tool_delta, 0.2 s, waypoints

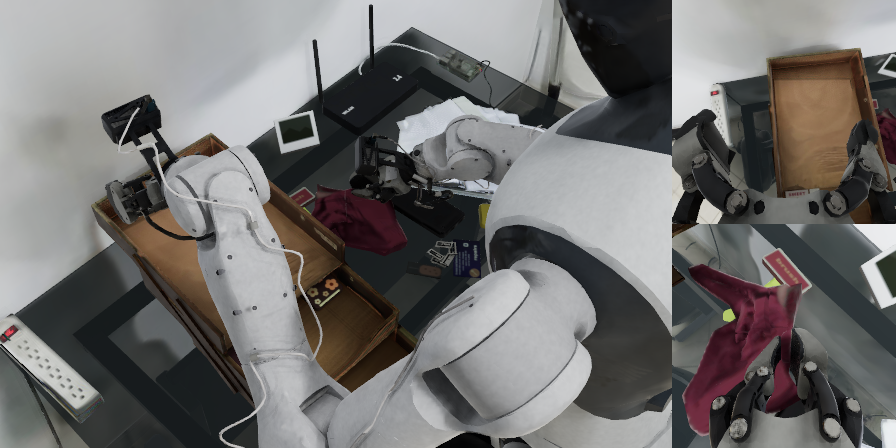R 40 1075 957, -81 57 10, 1 -17 99, 9. L -257 780 710, -50 60 62, 78 1 62, 120. Camera 1137, 0 78 63, 100 0 0

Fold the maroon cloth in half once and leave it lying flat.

R507489493490501484496
